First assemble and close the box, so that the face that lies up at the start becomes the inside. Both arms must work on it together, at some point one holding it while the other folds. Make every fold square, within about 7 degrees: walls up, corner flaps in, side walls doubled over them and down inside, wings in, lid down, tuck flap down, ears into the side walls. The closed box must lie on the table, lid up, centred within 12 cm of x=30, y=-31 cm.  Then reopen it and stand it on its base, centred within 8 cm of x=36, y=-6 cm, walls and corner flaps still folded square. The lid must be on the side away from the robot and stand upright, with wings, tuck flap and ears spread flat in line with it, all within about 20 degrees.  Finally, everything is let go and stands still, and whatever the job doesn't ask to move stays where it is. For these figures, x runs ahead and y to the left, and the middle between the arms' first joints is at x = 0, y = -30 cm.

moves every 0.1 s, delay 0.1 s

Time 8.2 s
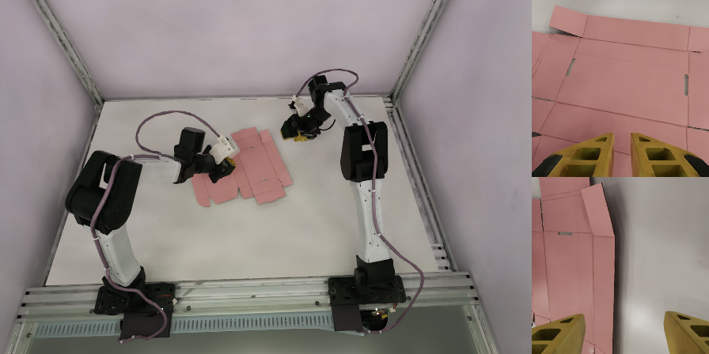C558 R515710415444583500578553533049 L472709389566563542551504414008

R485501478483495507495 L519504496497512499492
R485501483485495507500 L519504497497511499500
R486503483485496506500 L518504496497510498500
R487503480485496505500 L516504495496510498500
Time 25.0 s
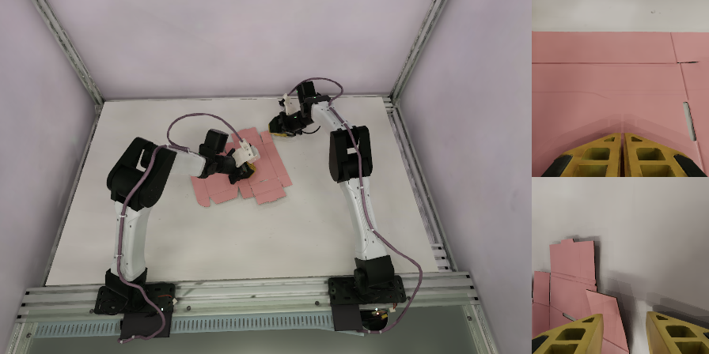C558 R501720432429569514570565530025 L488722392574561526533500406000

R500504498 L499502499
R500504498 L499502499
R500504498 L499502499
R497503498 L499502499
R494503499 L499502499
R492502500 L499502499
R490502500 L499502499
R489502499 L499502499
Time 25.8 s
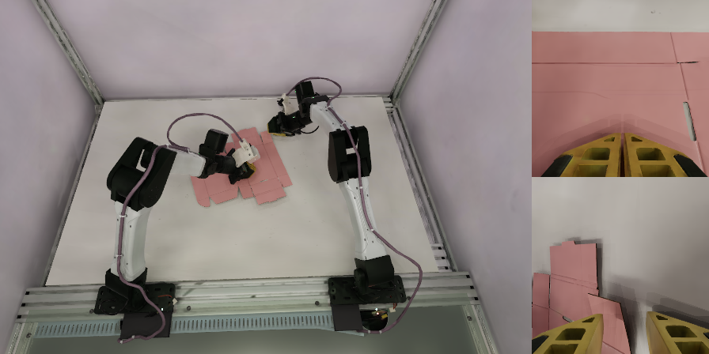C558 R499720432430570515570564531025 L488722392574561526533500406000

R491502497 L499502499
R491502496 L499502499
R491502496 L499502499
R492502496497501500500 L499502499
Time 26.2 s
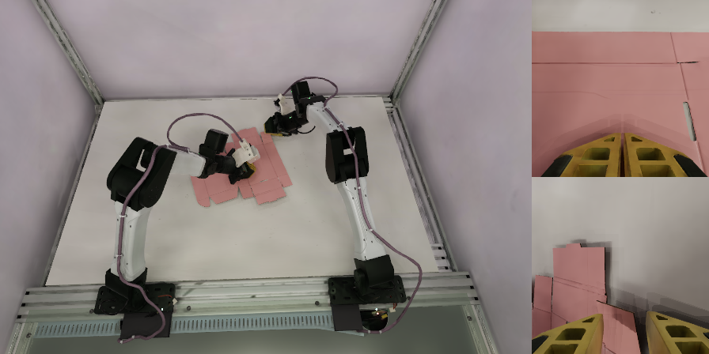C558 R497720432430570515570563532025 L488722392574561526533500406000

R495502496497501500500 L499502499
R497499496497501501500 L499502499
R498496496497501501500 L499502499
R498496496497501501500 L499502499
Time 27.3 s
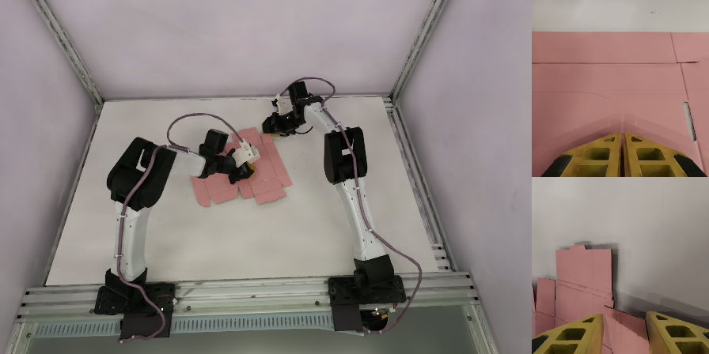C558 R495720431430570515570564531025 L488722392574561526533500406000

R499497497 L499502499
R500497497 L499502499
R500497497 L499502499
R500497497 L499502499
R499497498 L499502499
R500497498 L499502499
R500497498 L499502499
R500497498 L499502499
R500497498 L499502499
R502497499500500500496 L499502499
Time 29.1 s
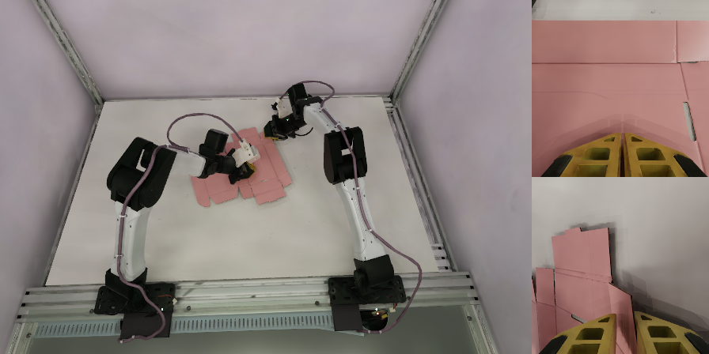C558 R495721428431571510571565527008 L488722392574561526533500406000

R495490514506501501492 L499502499
R495490514506500501500 L499502499
R496493514507501499500 L499502499
R497493514507500500500 L499502499
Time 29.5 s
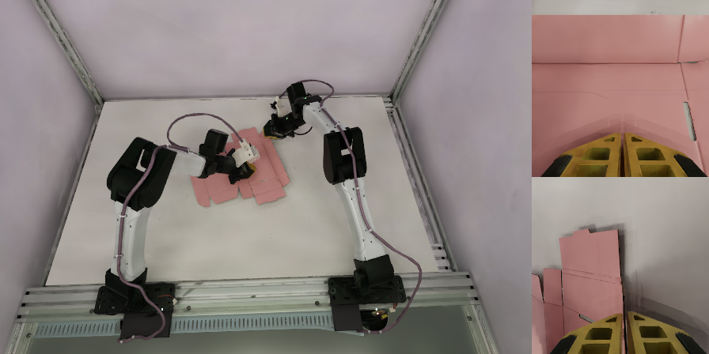C558 R494720428430571509571566526000 L488722392574561526533500406000

R497493514507500500500 L499502499
R497493514507500500500 L499502499
R497493514507500500500 L499502499
R497493514507500501500 L499502499
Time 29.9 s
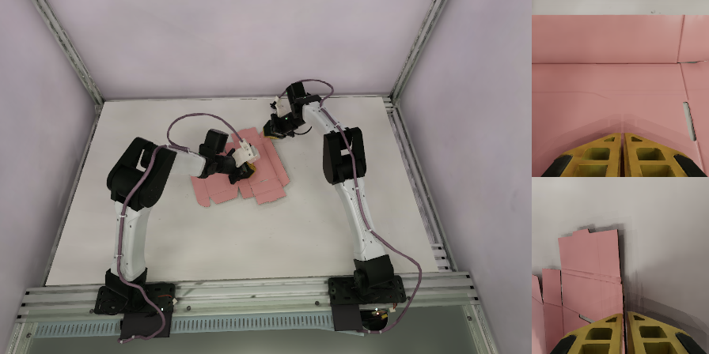C558 R494720428431572509571565526000 L488722392574561526533500406000

R497493514507500501500 L499502499
R498493514507500501500 L499502499
R498493513507500501500 L499502499
R500493512507501501500 L499502498
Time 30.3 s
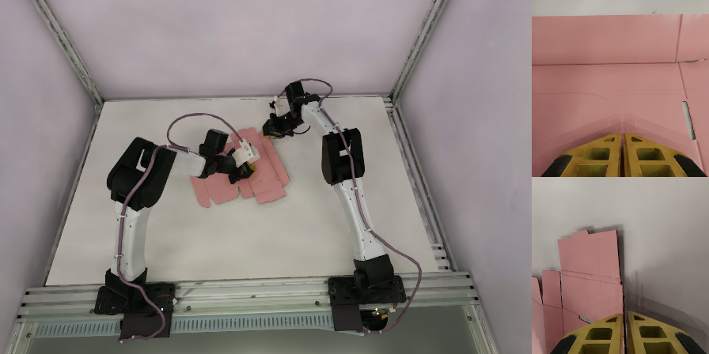C558 R493720428431572509571565526000 L488722392574561527534500406000

R501493511506501501500 L500502498
R501494511506501501500 L499502498
R501494510506501501500 L499502498
R501495509505501501500 L499502497
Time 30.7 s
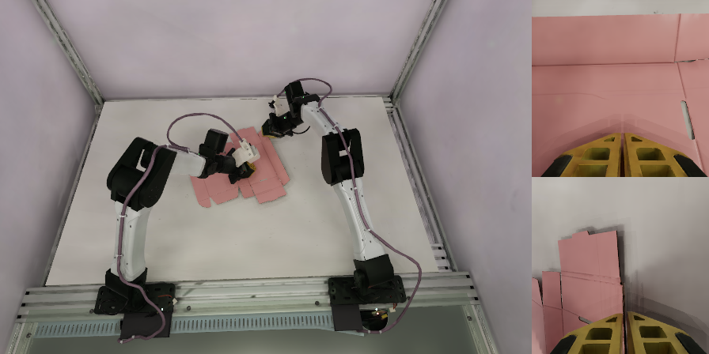C558 R493720429431571510571565527000 L488722393574561527534501406000

R501495507504501501500 L500503496
R502497505 L500503495
R503498502 L500503495497501500500
R503497501 L500503494497501500500
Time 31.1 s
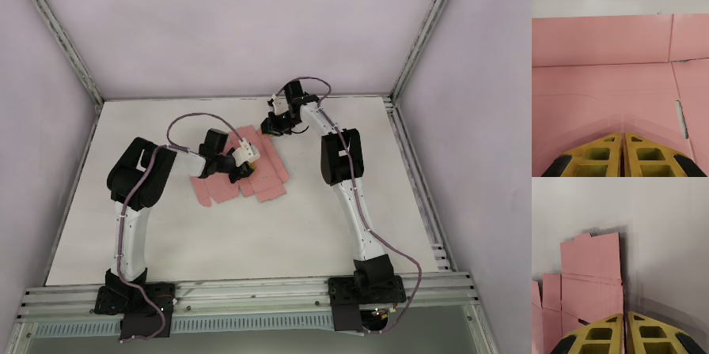C558 R491719430430570512570565530000 L487722393574561528534502406000

R504496500 L500503494497501500500
R504495500 L500502495497501500500
R503495500 L500502495497501500500
R503495500 L500502495497501500500
R503495500 L500502495497501500500
R503495500 L500502495497501500500
R503495500 L500502495497501500500
R503495499 L500502495497501500500
R503495499 L500502495497501500500
R503496499 L500502495497501500500
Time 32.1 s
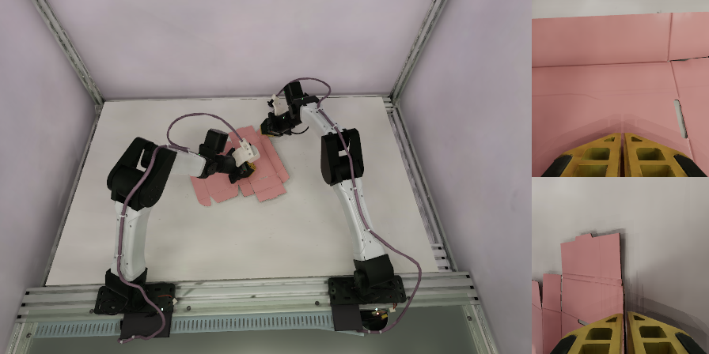C558 R491720431430570513570565530000 L487722393574561528534502406000

R502496500 L500502495497501500500
R502496500 L500502495497501500500
R502497500 L500502495497501500500
R502497500 L496492497497501500500
R502497499 L492481500497501500500
R505498486500503500500 L489482487497504500500
R509501473500506500500 L488483475498506500500
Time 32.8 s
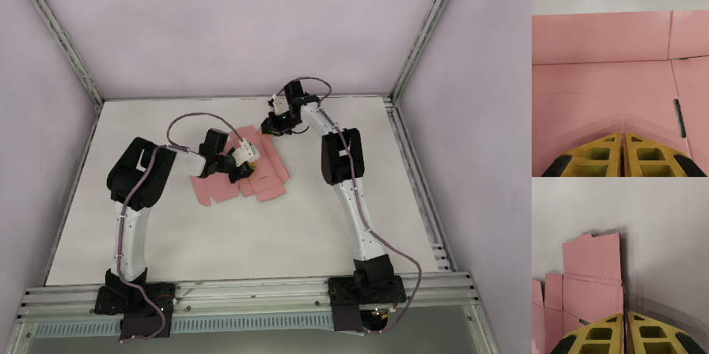C558 R492719430430570514570564530000 L487722392574562527534500406000

R510503462499507501500 L487483468500508500500
R505507461500507502500 L488483468502508499500
R501514459499507502500 L490483469503509498500
R501519456497507501500 L492482469505509497500
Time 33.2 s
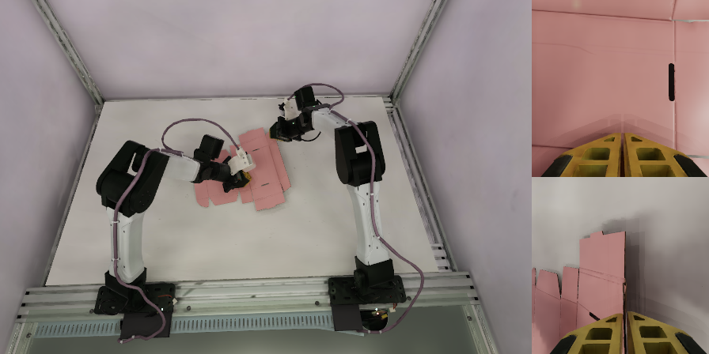C558 R500714421432570523573564525000 L484722381574565518528496404000

R501521454496507501500 L493481469505510497500
R500520453496507500500 L493481470505510497500
R496520465496504500500 L497481482505507497500
R495520468495503500500 L499481483506507496500
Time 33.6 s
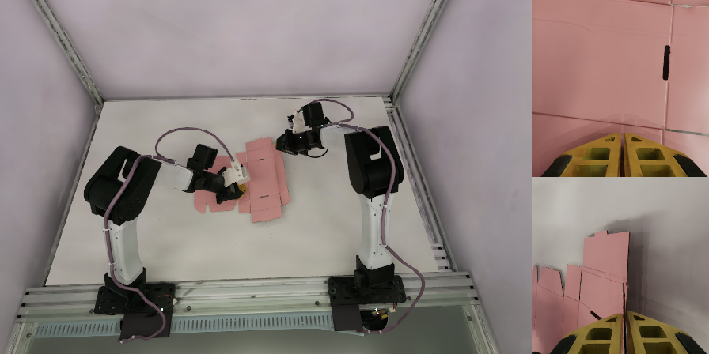C558 R505713409434569531575564518000 L480722369575565512520494402000

R495522468495503500500 L500481484506507496500
R497523464494503500500 L499481482506507496500
R493521471494501499500 L502481490506506496500
R492520474494500499500 L503481492506505496500
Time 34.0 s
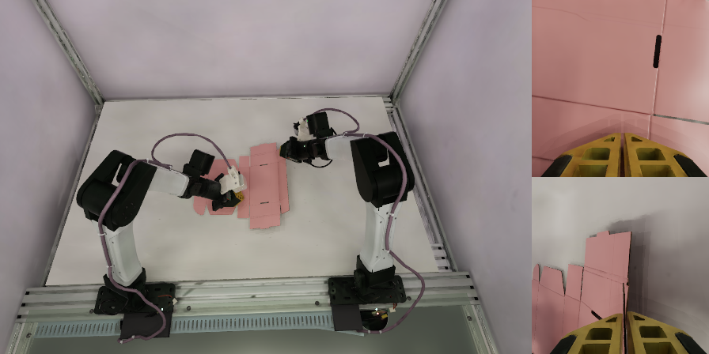C558 R508713403436568536575565513000 L478722363576565508516494401000

R491522474494499499500 L503480493506505496500
R492523472494499499500 L503481491506505496500
R491522473494499499500 L504481493506505496500
R490523473494499499500 L504481495506504496500
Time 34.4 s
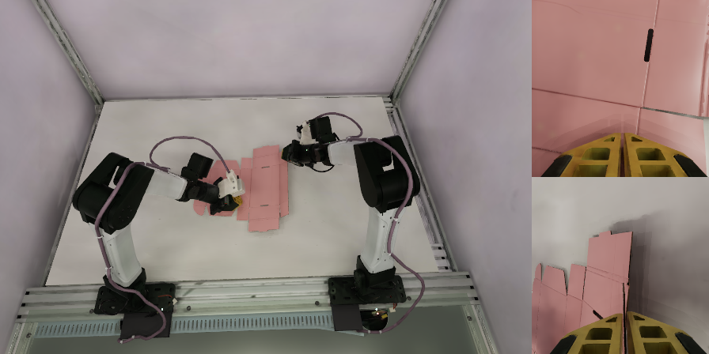C558 R510713400437567538575565511000 L477722359576565506513494401000

R489523474493498499500 L504480496506504496500
R489523474493498499500 L504480496507504496500
R489522474493497499500 L505480497507504496500
R489523476493497499500 L505480500507504496500
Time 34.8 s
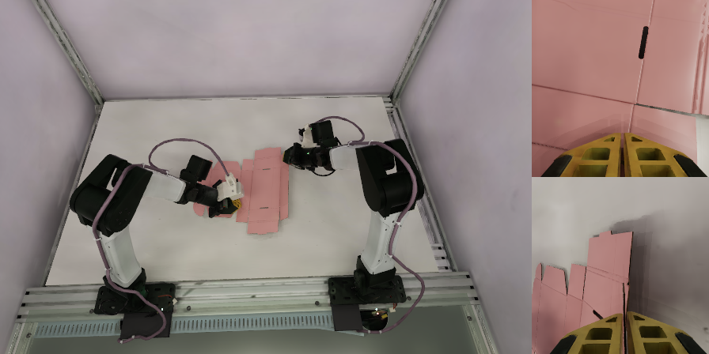C558 R511713397438567540576565509000 L477722357576565504511493401000

R488523478493496499500 L506480503507503496500
R487523480493496499500 L506480504507503496500
R487523480493496499500 L506480504507503496500
R487523480493496499500 L506480504507502496500
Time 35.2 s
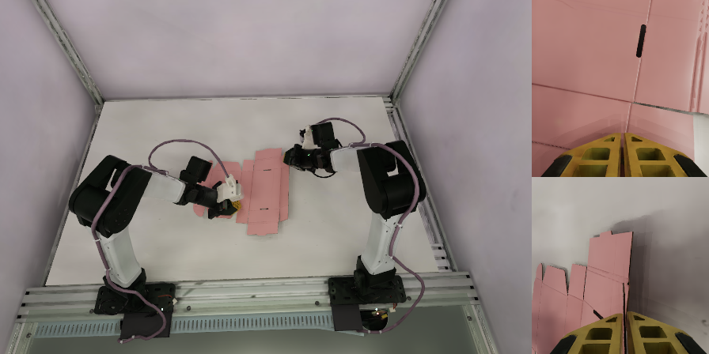C558 R512712396438567541576565509000 L476722356576565504510494401000

R487524480493496498500 L506480504506502496500
R488522482493496499500 L507481506507502495500
R493519487494497499500 L507481511508501495500
R498517492494498499500 L507483513508501495500
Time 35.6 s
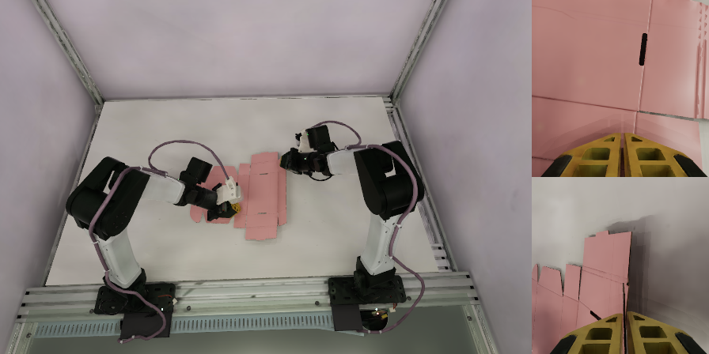C558 R508714393437568538576564510000 L476721353575566501509492401000

R501514495495499499500 L507485512507501495500
R501510496496499500500 L506488511506500496500
R501504497 L505490510505500496500
R501502498 L505491509504500497500
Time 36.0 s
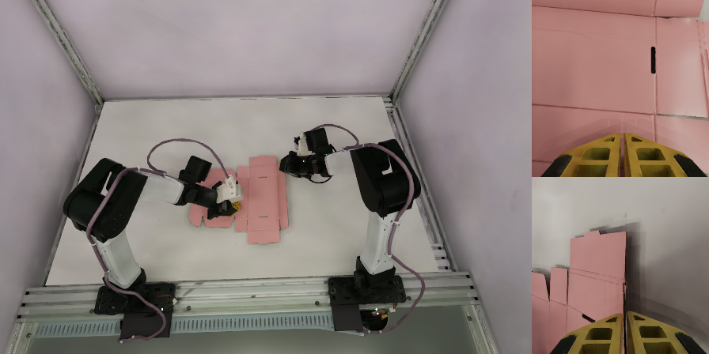C558 R508717392438570536576564508000 L477719354576565503508495400000

R500501498 L504494507503500497500
R500502498 L502496505
L501497504
L501499502
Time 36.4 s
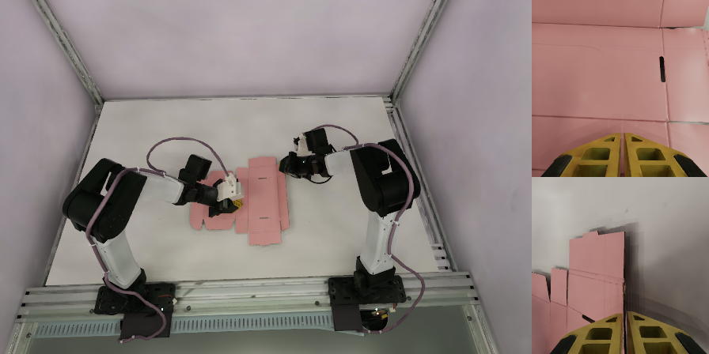C558 R508718391437570534576565508000 L478718356578562505508499400000

hold
hold
hold
hold
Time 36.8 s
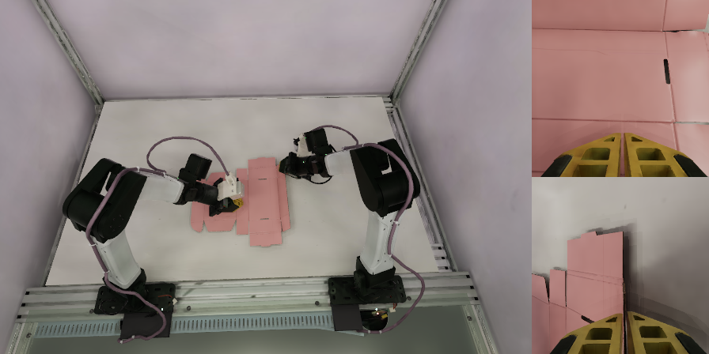C558 R508718391437570534576565508000 L478717356578562505507499400000

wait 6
L498507501499501501500
L497512503499503501500
R500499501501500500514 L497515503499503501500
R500499501501501500513 L495519500498502501500
R500499501500501500522 L495519498
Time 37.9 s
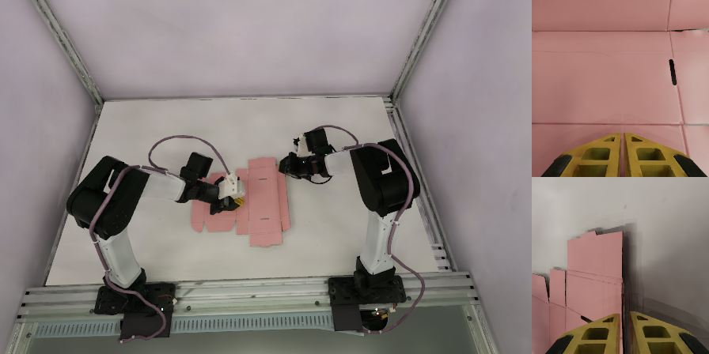C558 R508718391437570534576565508008 L479718358579562504506500400000

R500499501500501500513 L496517498
R501499489494496500507 L496514498
R502500477488492500500 L495512498
R502499467482489500500 L495511497
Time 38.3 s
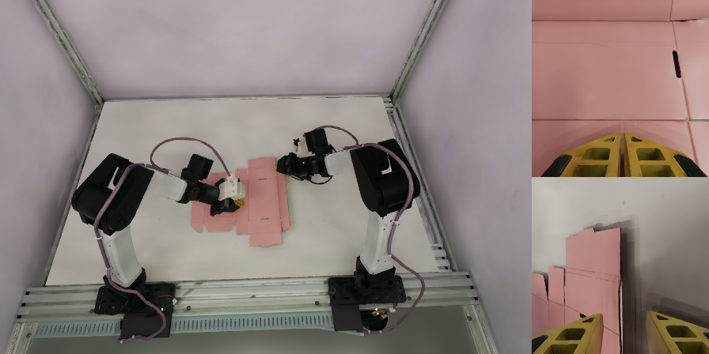C558 R508719389437571531576564507025 L479720358579562504505500400000

R501497464481488501500 L495511497
R500496469484490501500 L495511496
R501497470485490501500 L494511496
R501498472486491501500 L495510496
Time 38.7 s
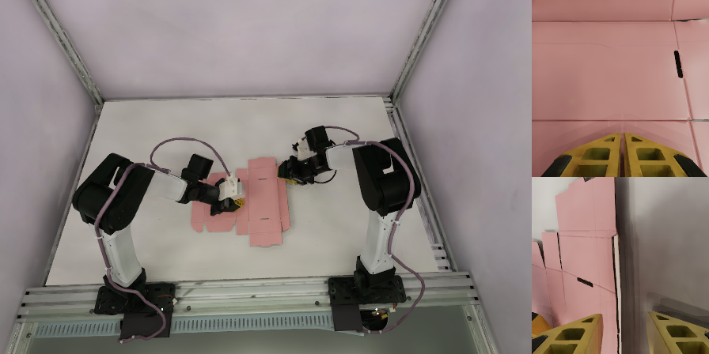C558 R509719382435575514576565505026 L479721358579561504505500400000

R501498474487492501500 L496507496
R501500476488493501500 L497505496
R501500479489494501500 L497505496
R500501484492496501491 L497505496
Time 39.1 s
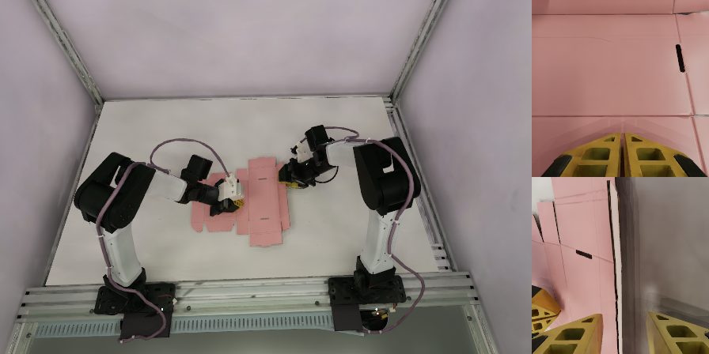C558 R509718377435576502576565504026 L478722358579561504505500400000

R499502488494498501491 L498505496
R497503490496499501487 L498504497
R496504490496499501492 L498504497
R495505490496499501487 L498504497
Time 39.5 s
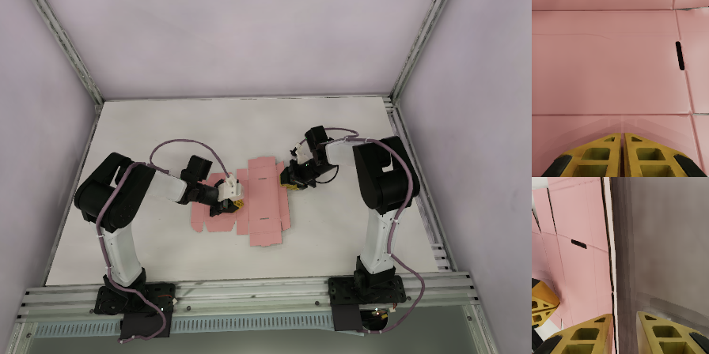C558 R509719375435576499576565504011 L478722358579561504504500400000

R495507489496499501491 L498504497
R496507489496499501500 L498504497
R496506489496499501500 L498504497
R496505489496500501500 L498504497
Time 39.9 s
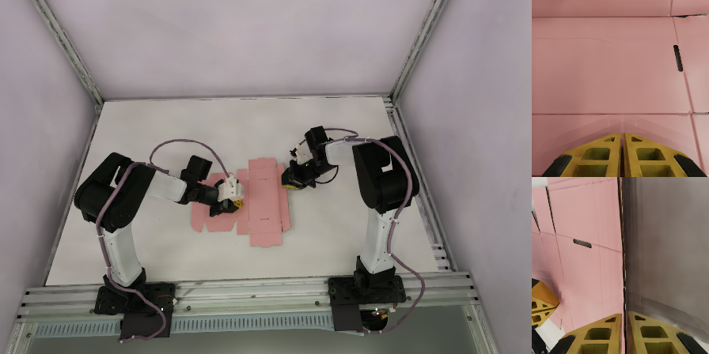C558 R509719375434576498575566504001 L478722358579561504504500400000

R496505489496500501499 L498503498
R496505489496499501499 L498503498
R496505489496499501499 L499503498
R497504490496499501499 L499503498
R497503490496499501499 L499503498
R497502491497499501499 L499503499
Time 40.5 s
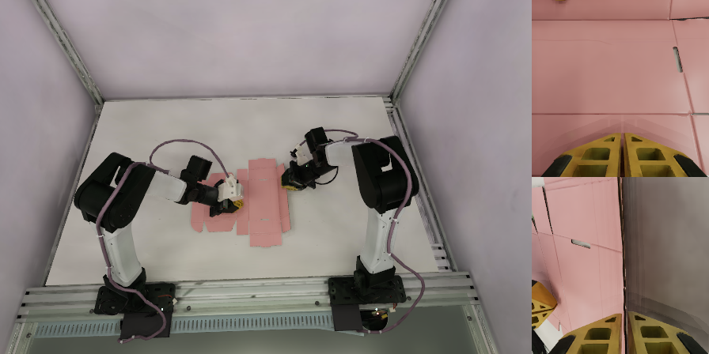C558 R509720375434575499575566503001 L478722358579561503504500400000

R496501492497499501499 L499503499
R497501492497499501499 L499503499
R497501493 L499503499
R498500496499500501499 L499504498
R500500500500500500499 L499504497
R498488499500500494499 L499504497
R496476499500500487499 L499504497
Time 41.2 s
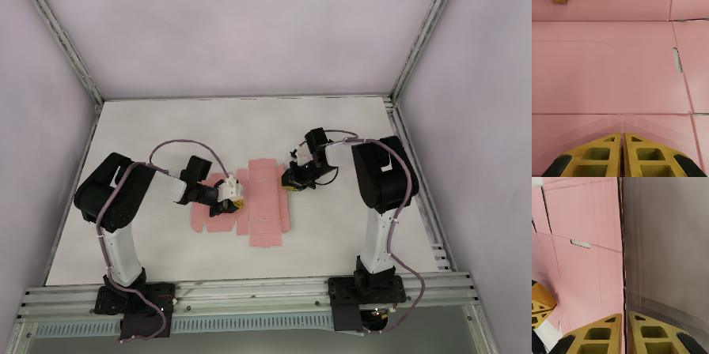C558 R509720375434575499575566503001 L478722358580560503504500400000

R492465499500500481499 L499504497
R488455499500500479499 L499504498
R484448498500501480499 L499504498
R480446498500502481499 L499504499
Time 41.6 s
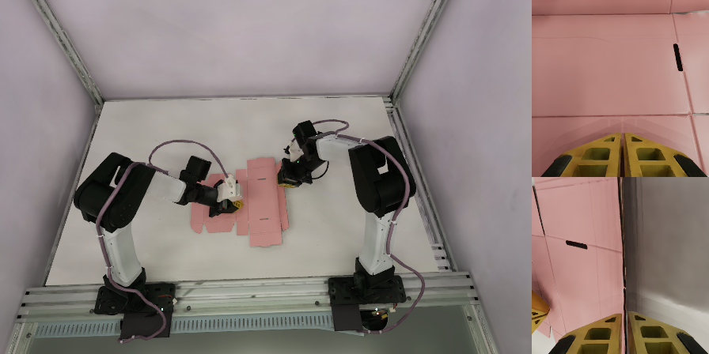C558 R507716375451587498587549506001 L478722357580560503504500400000

R474448497500503483499 L499504499
R469451496500504485499 L499504499
R478467496499504490499 L499504499
R479480498499504489499 L499505500500500503500
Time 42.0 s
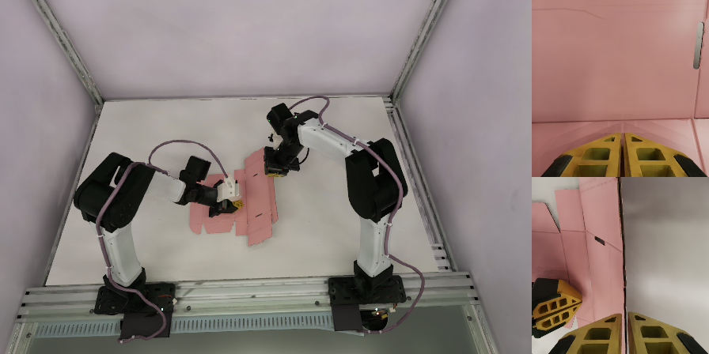C558 R497700374465594500594535507001 L478722357580560503504499400000

R485489500498504486499 L499505500500500503500
R487491501498504484499 L499504500500500503500
R495495501499504487499 L499504500500499503500
R501499502499505488499 L499504500500500503500
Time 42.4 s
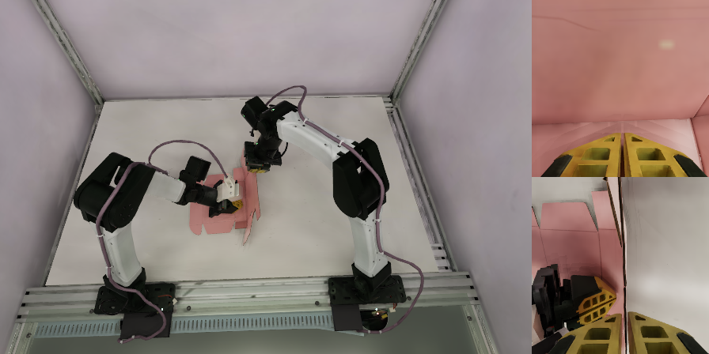C558 R486695373471596500595529509001 L478722357581559503504499400000

R505501502499505488499 L499504500500499503500
R501501502499505488499 L499505500500499503500
R502501503499505489499 L499505500500499504500
R504502503499506490499 L499505500500499504500
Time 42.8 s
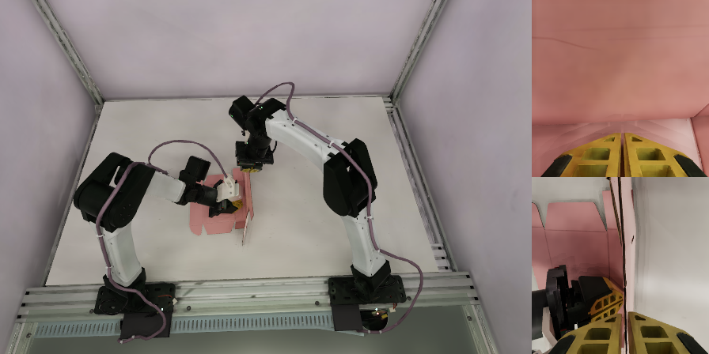C558 R482694373476597500597524509001 L478721357581559502504499400000

R504502503499505491499 L499505500500499504500
R505502503499505491499 L499505500500499504500
R504502503499505491499 L499505500500499504500
R505502503499505491499 L499505500500499504500
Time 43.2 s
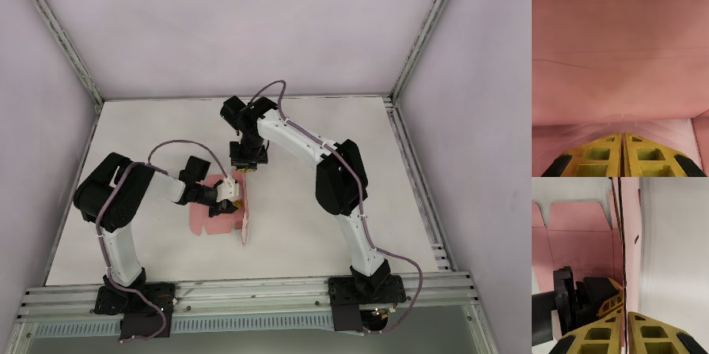C558 R479694373480598500598520509001 L478721357581559502504499400000

R509502504500505492499 L499505500500499504500
R509502504500505494499 L499505500500499504500
R509502504500505495499 L499505500500499504500
R509502504500505495499 L499505500500499504500
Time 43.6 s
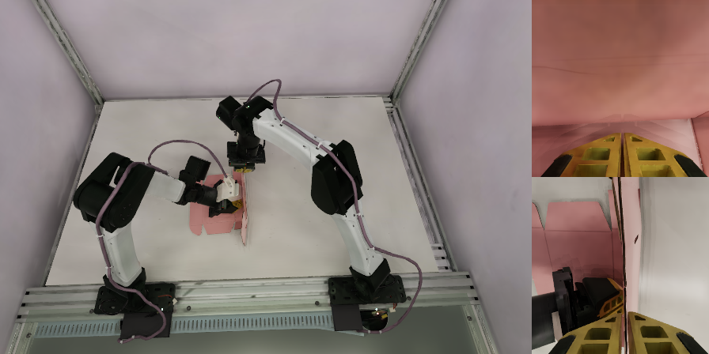C558 R479694373483598500598517509001 L478721357581559502504499400000

R509502504500505495499 L499505500500499504500
R508502504500505495499 L499505500500499504500
R508502503500505496499 L499505500500499504500
R508502503500505497500 L499505500500499504500
